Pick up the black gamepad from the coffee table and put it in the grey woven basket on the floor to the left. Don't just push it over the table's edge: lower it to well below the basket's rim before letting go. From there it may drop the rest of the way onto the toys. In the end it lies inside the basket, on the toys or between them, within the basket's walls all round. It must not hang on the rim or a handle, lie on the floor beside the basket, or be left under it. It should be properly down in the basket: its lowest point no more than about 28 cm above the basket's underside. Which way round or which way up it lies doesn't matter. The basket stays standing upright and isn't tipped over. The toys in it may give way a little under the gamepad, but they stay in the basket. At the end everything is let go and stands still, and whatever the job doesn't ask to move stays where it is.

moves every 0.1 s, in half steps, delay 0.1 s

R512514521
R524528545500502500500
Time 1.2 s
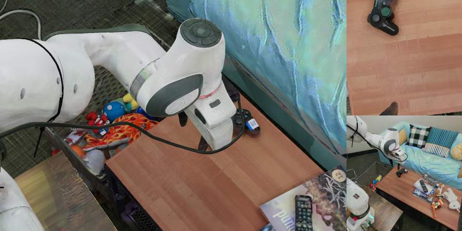C559 R515757386501600494552495415080e432639325

R545554582502506499500
R562576614503510501500
R573594634503512501500
R580606642503514503500
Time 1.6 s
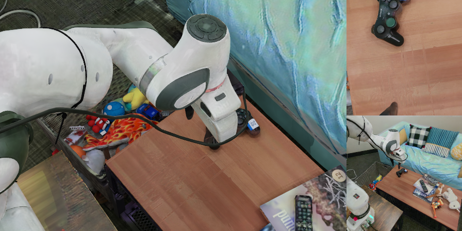C559 R520764397501600496550496414080e442641333

R582616641505514502500
R583620639504516501500
R580626629503516501500
R576630624502514499500
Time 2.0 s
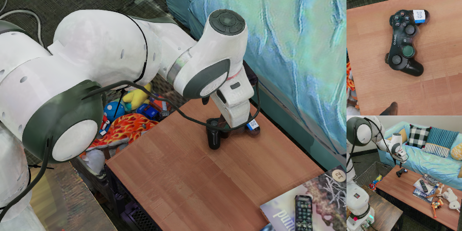C559 R530781416500600499544499410080e461649348

R567630608502512499500
R559626592502510499500
R548602566501508497500
R539578546
